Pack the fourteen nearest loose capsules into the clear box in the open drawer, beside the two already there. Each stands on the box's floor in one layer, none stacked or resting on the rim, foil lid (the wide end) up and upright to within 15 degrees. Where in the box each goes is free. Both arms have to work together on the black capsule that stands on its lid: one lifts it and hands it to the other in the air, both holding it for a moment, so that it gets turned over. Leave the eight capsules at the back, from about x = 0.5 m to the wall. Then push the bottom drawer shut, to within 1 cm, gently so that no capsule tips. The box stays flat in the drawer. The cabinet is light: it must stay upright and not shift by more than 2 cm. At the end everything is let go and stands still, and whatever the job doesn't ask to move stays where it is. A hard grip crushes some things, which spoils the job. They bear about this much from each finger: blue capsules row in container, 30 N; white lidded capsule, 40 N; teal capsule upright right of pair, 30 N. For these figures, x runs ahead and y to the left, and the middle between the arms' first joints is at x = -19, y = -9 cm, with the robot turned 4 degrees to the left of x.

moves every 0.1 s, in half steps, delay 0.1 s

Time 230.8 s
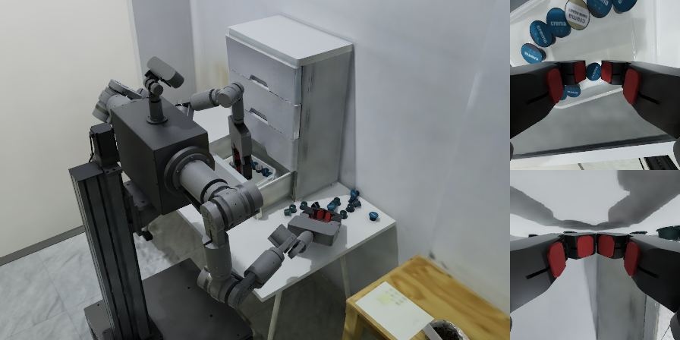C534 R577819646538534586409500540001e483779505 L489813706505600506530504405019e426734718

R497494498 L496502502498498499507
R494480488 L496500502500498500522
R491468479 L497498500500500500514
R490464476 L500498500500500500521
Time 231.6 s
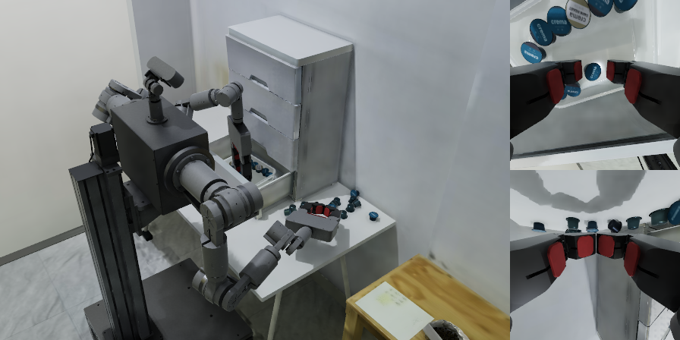C534 R574809641538534586408500540001e479779502 L488813706505600505530503405048e425734719

L498470499500500500510
L497450498500500500518
L498436496
L498416496500500500511
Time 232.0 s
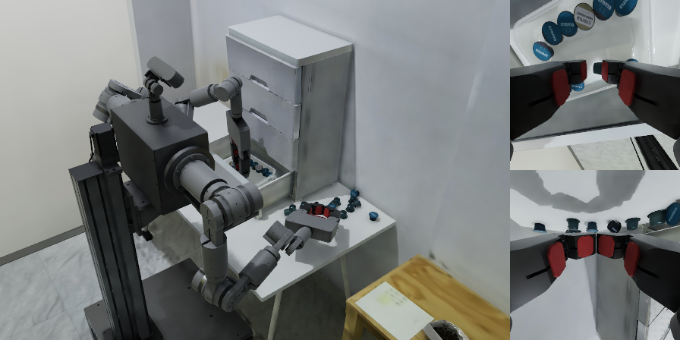C534 R574809641538534586408500540001e479779501 L487804707505600505531503405059e427729719

L496404495
L497394500502492494509
L498392503504482488523
L497402508506476485525
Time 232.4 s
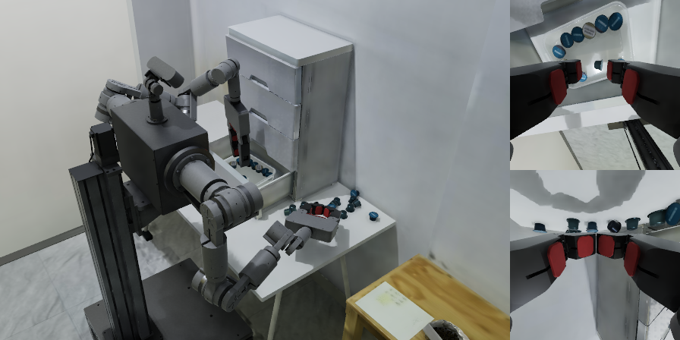C534 R574809641538534586408499540001e479779501 L486783707508599507537503407054e431718720

L496412509506474485539e499446519
L497434510505476486523e491450526
L497450510504480488514
L497472505503488492505
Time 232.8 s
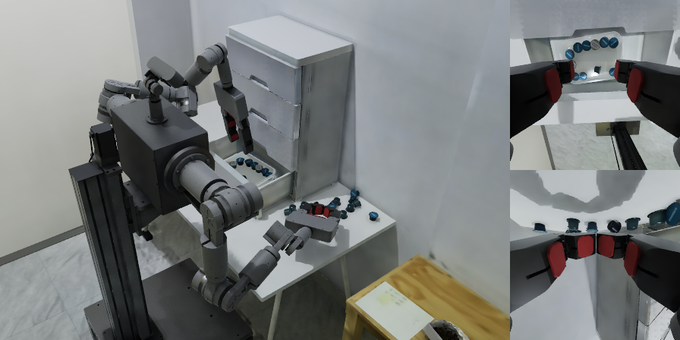C534 R574809641538534586408499540001e479779501 L486769708517598512552501415106e431711721

L499488502502494497500
L500496500e494484513
Le492484514
hold
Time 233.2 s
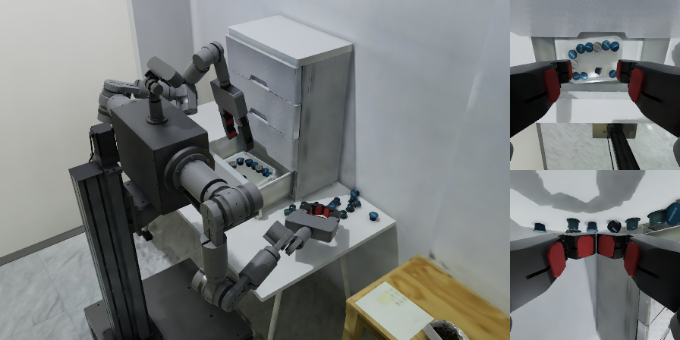C534 R574809641538534586408499540001e479779501 L486767708518597513555501416106e431709722

hold
hold
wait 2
R500500500500500500540
R500498500500500500540
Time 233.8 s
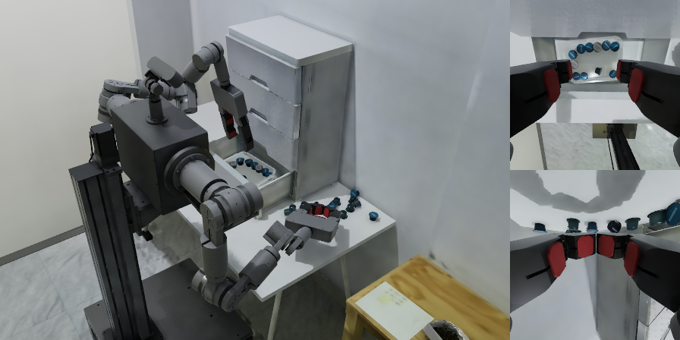C534 R574809641538534586408499540020e479779501 L486767708518597514555502416106e431708723

R498494496500500500540
R497490493500500500540
R497490493498500499540
R497488493498500499529
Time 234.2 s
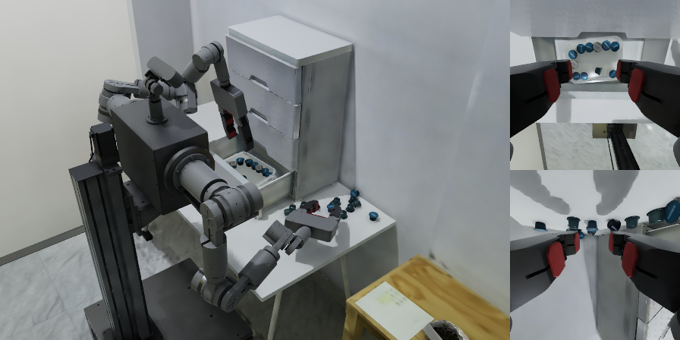C534 R574807639538534586409500540093e479779501 L486767708518597514555502416106e431708723

R496488492500500500514
R496490492
R498494496
R500496497
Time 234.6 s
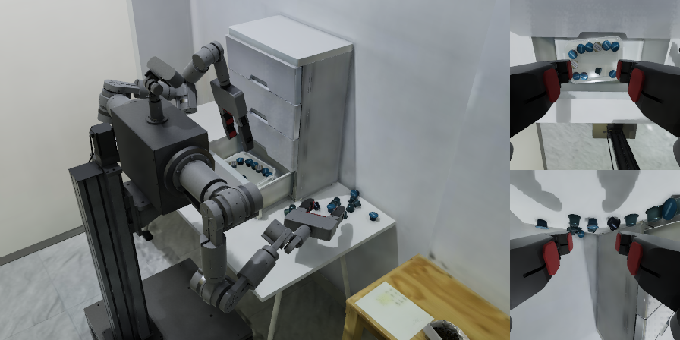C534 R573805638538534586409500540106e478779500 L486767708518597514555502416106e431708723

hold
hold
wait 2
L501508498499502502495
L501516498499504502495
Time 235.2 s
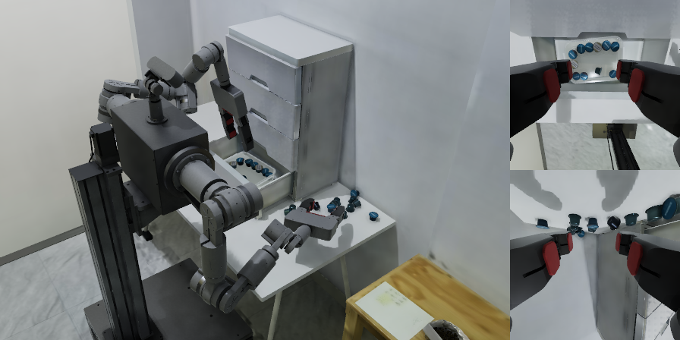C534 R573805638538534586409500540106e478779500 L486767708518597513554501416090e430709723

L503534495499506504495
L502554494497508508495
L503568492496510509495e490528507
L505574493496510509495
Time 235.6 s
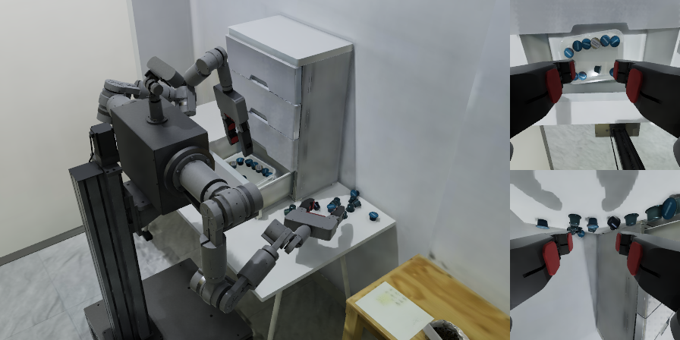C534 R573805638538534586409500540106e478779500 L487777707514598511549502413046e429713723

L505576493496512509508
L503576492496512509495
L503574492496510509511
L504572491497510508495e500546483
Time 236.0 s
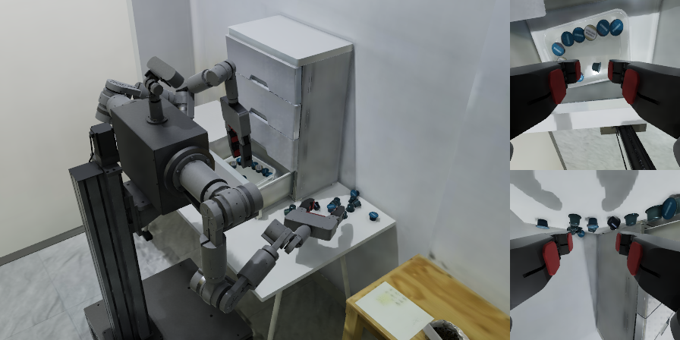C534 R573805638538534586409500540106e478779500 L487793705508599507542503409054e428720723

L503564495497508505500e499548480
L502558497498504503495
L503546500499502502495
L503536500499500502505
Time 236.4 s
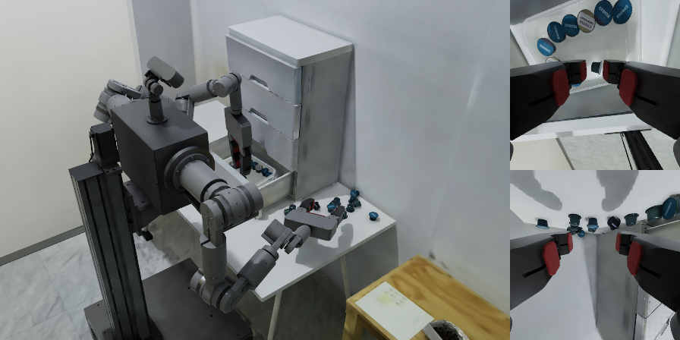C534 R573805638538534586409500540106e478779500 L488804705505600505538503408063e427727721

L502528501500500500495
L502524501500500500518
L502524501500500500495e496524488
L502522501500500500517e498526486
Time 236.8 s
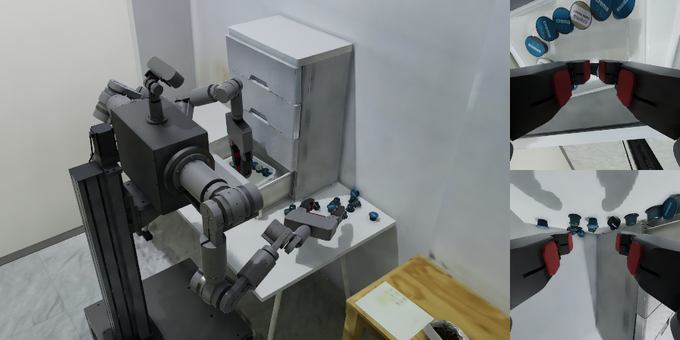C534 R573805638538534586409500540106e478779500 L488809705505600505538502408043e426730721

L499522502500500500495
L503518500500500500510
L502512501
L502508501
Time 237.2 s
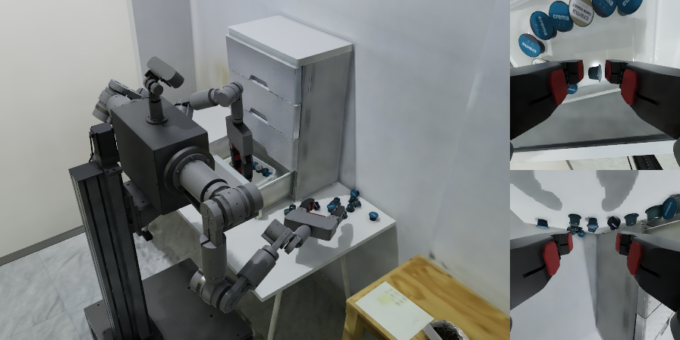C534 R573805638538534586409500540106e478779500 L488813705505600505539503408048e425733719

L500504500500502500495
L500500500500502500495
L500500500500500500495
L500500500500500500495
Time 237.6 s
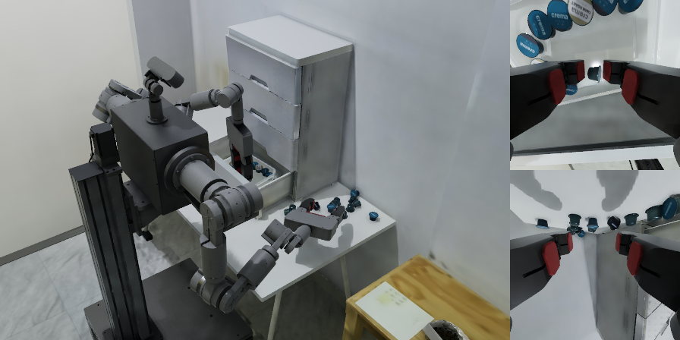C534 R573805638538534586409500540106e478779500 L488814705505600505538503408035e425734719

L500500500500500500495
L500500500500500500495
L500500500500500500495
L500500500500500500495
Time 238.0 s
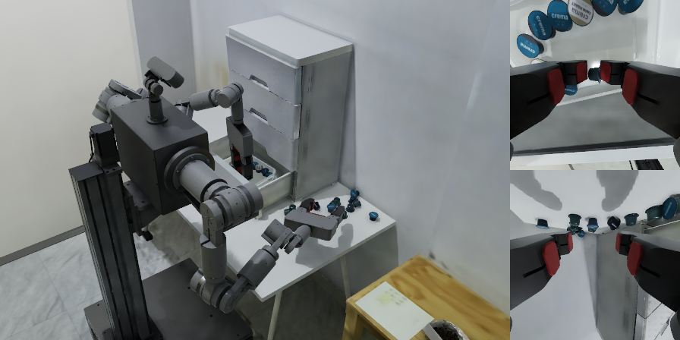C534 R573805638538534586409500540106e478779500 L488814705505600505538503408014e425734719

L500500500500500500496
hold
hold
L500500500500500500508
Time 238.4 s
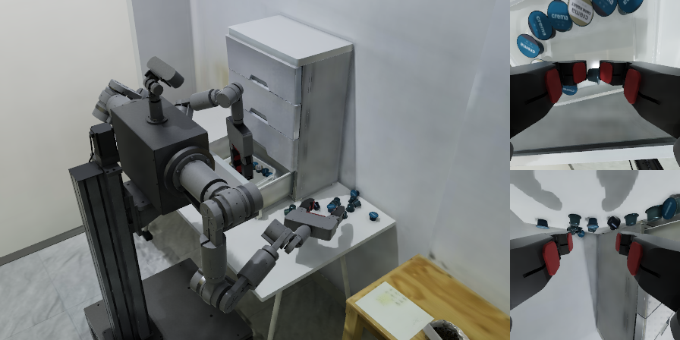C534 R573805638538534586409500540106e478779500 L488814705505600505538503408003e425734719

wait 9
L500494500e503506492
L500486500e504504491
L498476499
L497468498
L498462499
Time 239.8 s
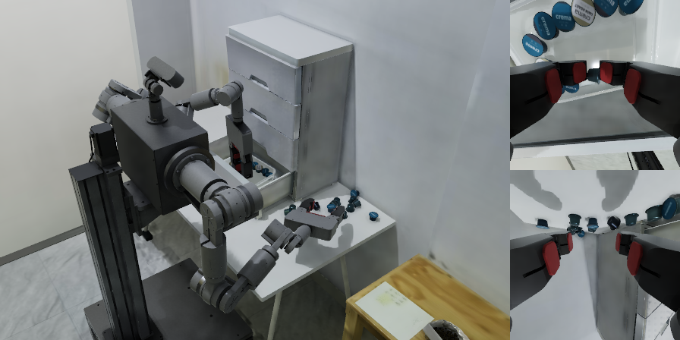C534 R573805638538534586409500540106e478779500 L488811706504600505538503408003e426733718

L500462497
L500464497
L497466498
L498476499
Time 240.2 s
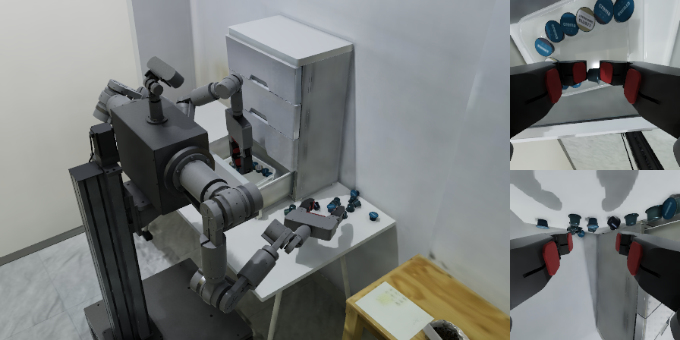C534 R573805638538534586409500540106e478779500 L487803705504600505538503408003e428729718

L498484499
L500492500e497488510
Le497490510
hold
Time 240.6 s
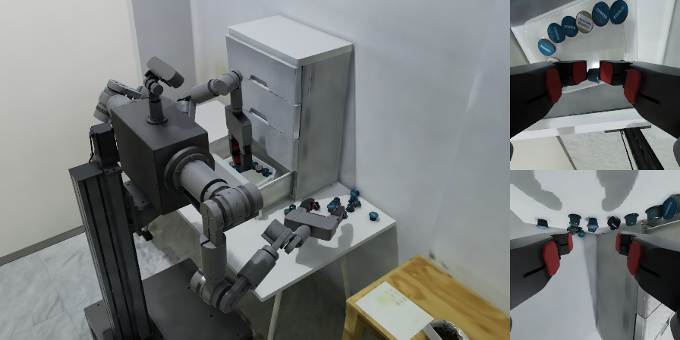C534 R573805638538534586409500540106e478779500 L488800704505600504538502407003e429727718

hold
hold
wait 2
R503500495 L500486500
R507498490 L500472500
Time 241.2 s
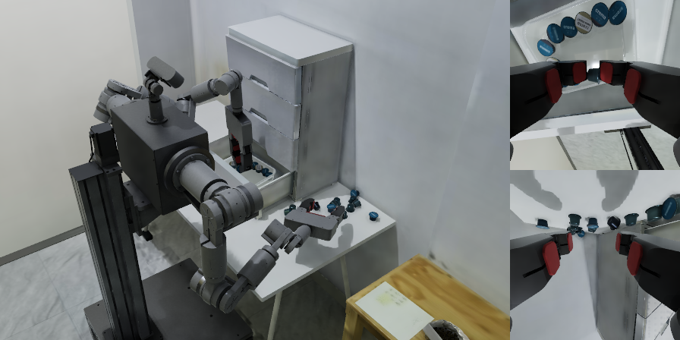C534 R573805638538534586409500540106e478779499 L488799704505600505538503407003e430725719

R509496487 L502438494498504499500
R510496485 L504412488500508497500
R510496485 L513406460497524493500
R509496487 L519410435493542490500e513440499
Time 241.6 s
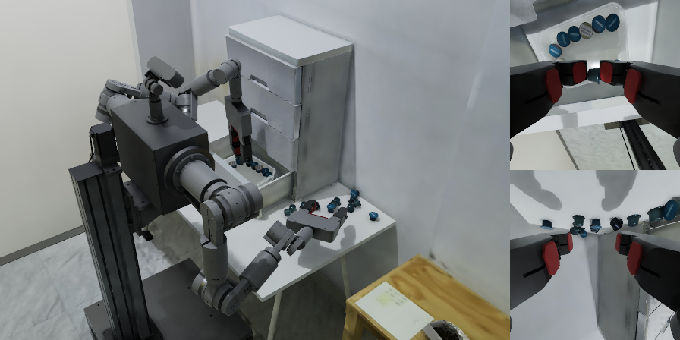C534 R575804635538535586409500541106e479778497 L488787703506600504534502406003e432718719

R505498493 L525420413492558484500e508452503
L530428399492566480500
L533442391495566479500
L534452387495564479500
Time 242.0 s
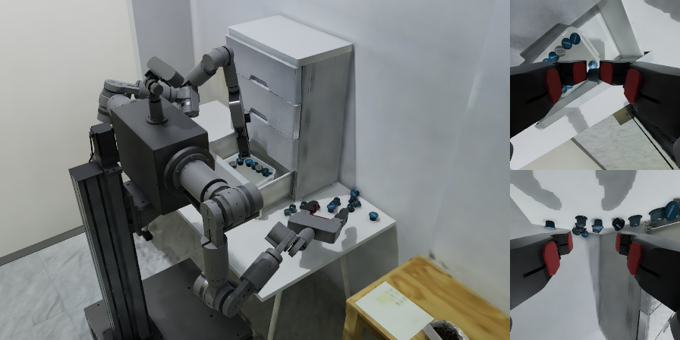C534 R576804633538535586409500541106e480778496 L494771685517598494492495400003e434710717

L535472382494558484500
L534490379495552487500
L536504376494546488500
L536512376495544489500
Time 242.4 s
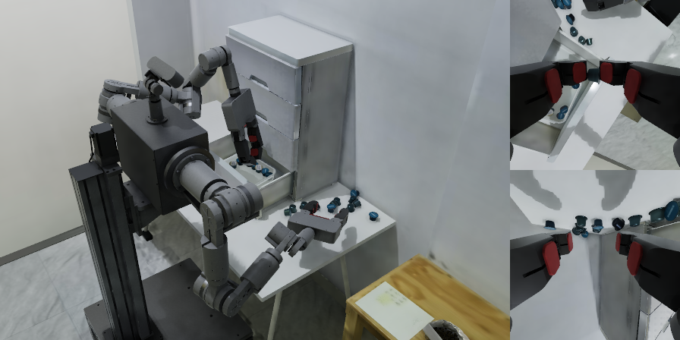C534 R576804633538535586409500541106e480778496 L503766657524595479448494414003e439709709

L536516373496544488500
L536516373495544487500
L536518376495542487500e515502462
L536520381495540487500e512500462
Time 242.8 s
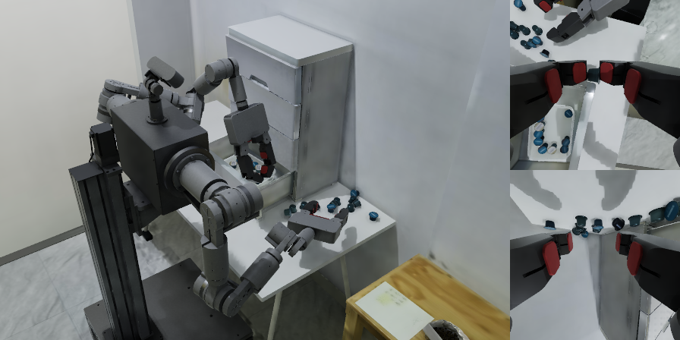C534 R576804633538535586409500541106e480778496 L511770631524592469424498435003e442711700

L527544406496532488500
L521566429497524490500
L509598463498512496500
L505618486
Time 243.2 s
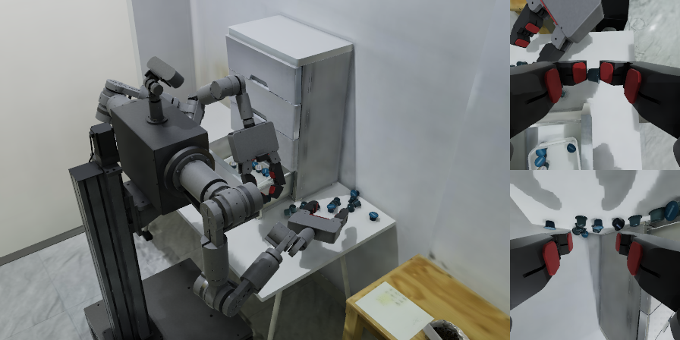C534 R576804633538535586409500541106e480778496 L515782615524589462413502450003e442718695

L500622497
L498618499
L501592498
L500570500
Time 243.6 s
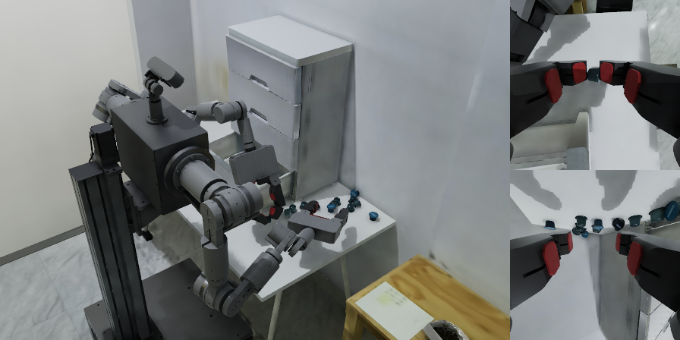C534 R576804633538535586409500541106e480778496 L514806614523590462413501451003e438731695

L500548500e483544486
L500534500e486540482
L499530502
L500526500
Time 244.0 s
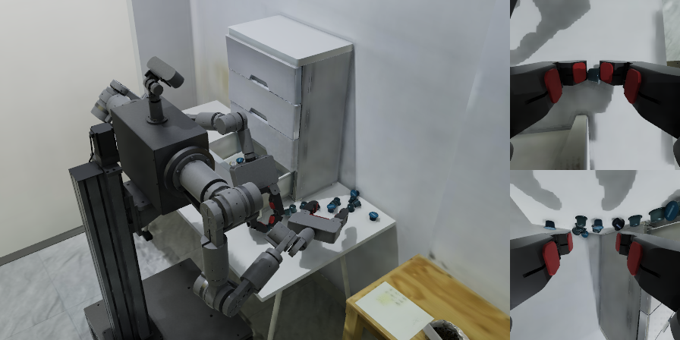C534 R576804633538535586409500541106e480778496 L515814616523590463413502450003e436738694

L502524501
L500524500e489526487
L500518500e489524485
L500512500
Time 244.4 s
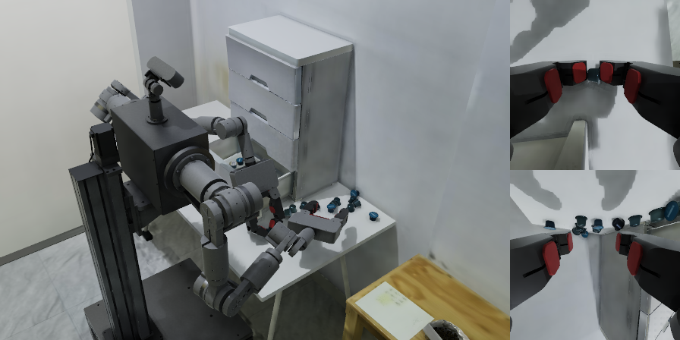C534 R576804633538535586409500541106e480778496 L515819616524590462413502450003e434742692

L500504500500500500527
L500498500500500500527
L500498500500500500526
L500498500500500500521e496510492
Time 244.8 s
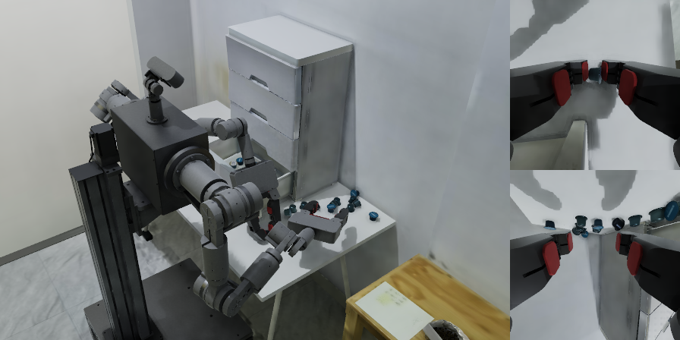C534 R576804633538535586409500541106e480778496 L515819615524590462413502450036e433743691

L499496502500500500538e496510492
L499496502500502500525
L498496503500502500540
L496494502500500500529
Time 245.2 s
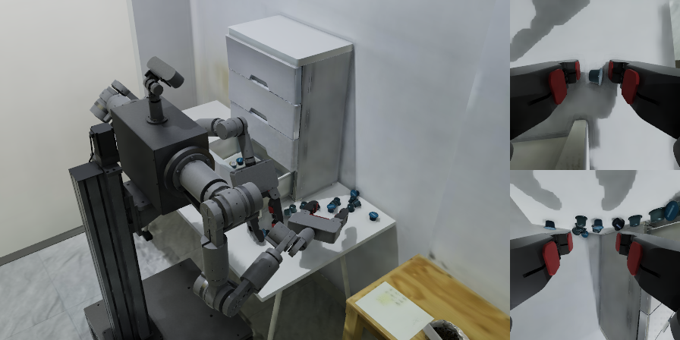C534 R576804633538535586409500541106e480778496 L515819616524590462413502451092e433744690

L499496502500500500513
hold
hold
hold
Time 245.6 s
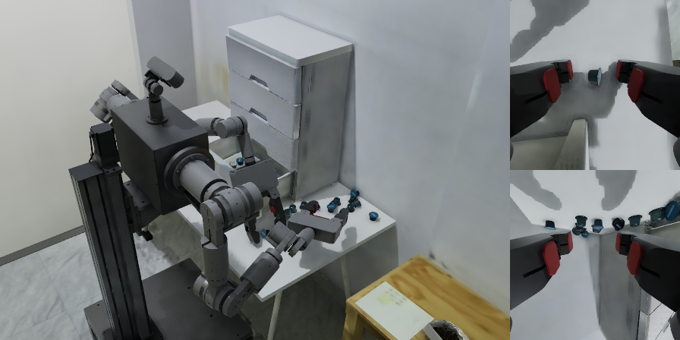C534 R576804633538535586409500541106e480778496 L515818616524589462413502451106e433743691

hold
L500492500
L500484500
L500462500
L499446502
L501422498
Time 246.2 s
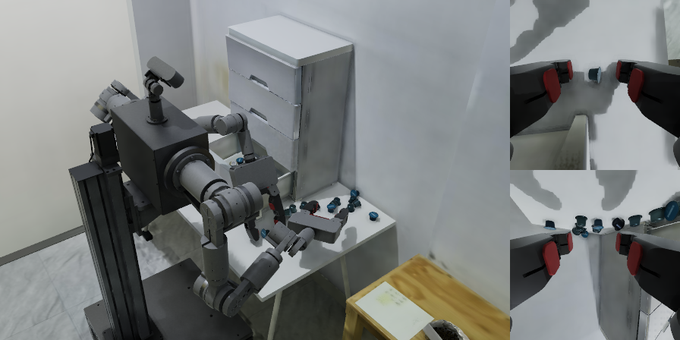C534 R576804633538535586409500541106e480778496 L514812616523590462413502451106e436739691

L501406498
L502386497
L502374497
L499376509500496500500
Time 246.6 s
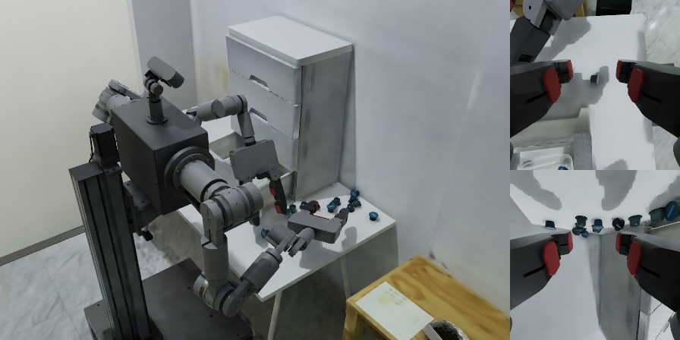C534 R576804633538535586409500541106e480778496 L515789616523590462413502451106e441726693

L495386521502490501500
L483418554502478504500
L475444583503468507500
L467468612505458511500
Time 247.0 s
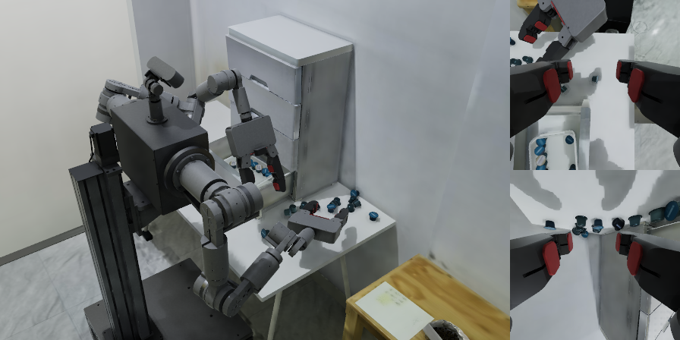C534 R576804633538535586409500541106e480778496 L512771625526591466421500438106e442713699

L466482628505452511500
L463484628503450510500
L462486630501450508500
L463486628503450507500
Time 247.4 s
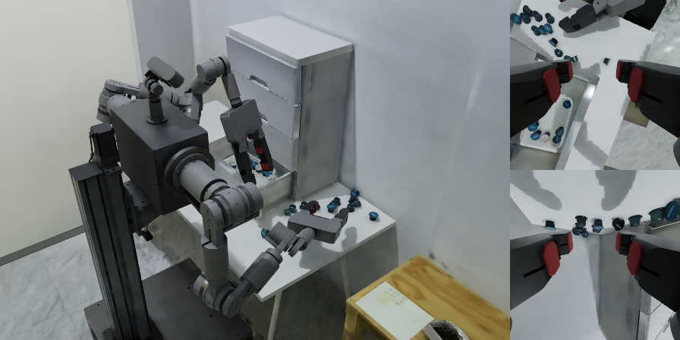C534 R576804633538535586409500541106e480778496 L504767651530593478448496414106e438712709

L463486628503448507500
L461490627501442508500
L460496629502434511500
L460504629502426514500
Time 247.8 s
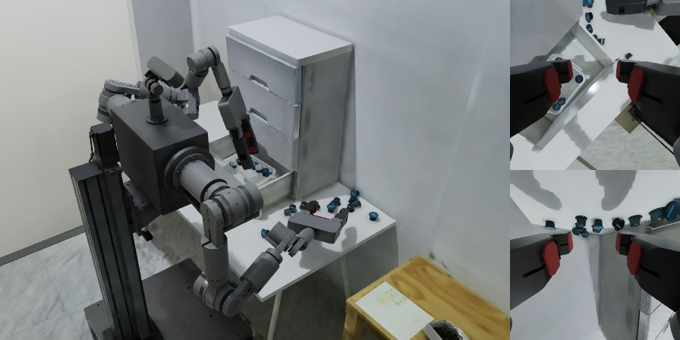C534 R576804633538535586409500541106e480778496 L496765677530595493489496401106e434711718

L458508628502422514500e482480529
L463510618505424511500e482480529
L467510609506430509500
L477506574504452505500
